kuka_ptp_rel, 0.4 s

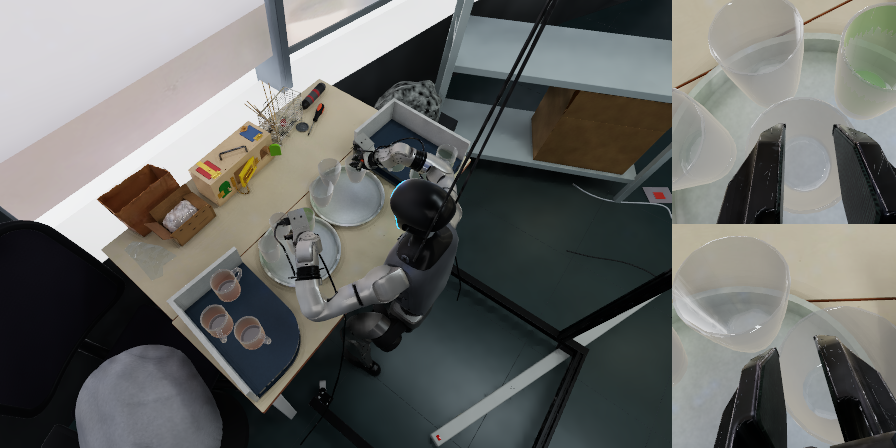R joints -50 -64 21 -2 75 59 -17, 392 -210 131, 78 7 -62, 23 -96 18, 18. L joints -54 62 -24 -16 -96 65 32, 347 124 130, 69 -29 -66, -45 -89 -7, 21. Camera -148 498 1164, 34 -39 -85, -76 -65 0

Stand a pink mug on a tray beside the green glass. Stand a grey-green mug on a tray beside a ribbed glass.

R: PTP_REL {A1 14.20, A2 -8.54, A3 -12.12, A4 -7.17, A5 7.47, A6 -5.61, A7 1.41}
R: GRIP(23.8)
L: PTP_REL {A1 1.75, A2 6.23, A3 4.19, A4 4.59, A5 -0.63, A6 0.40, A7 -1.87}
L: GRIP(21.1)
